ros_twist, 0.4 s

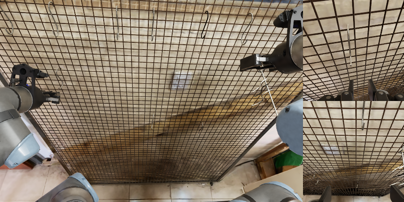R 376 -357 1542, 53 2 -85, 1 -100 -2, 87. L 428 294 1340, 64 -14 -75, -22 -98 -1, 25. Camera -7 -9 1943, 56 -8 -83, -5 -100 6

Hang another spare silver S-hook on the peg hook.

right_twist: {linear: {x: 0.000, y: 0.000, z: 0.000}, angular: {x: 0.00, y: 0.00, z: 0.00}}
right_gripper: {position: 0.087}
left_twist: {linear: {x: 0.001, y: 0.000, z: 0.001}, angular: {x: 0.01, y: -0.01, z: 0.01}}
left_gripper: {position: 0.026}
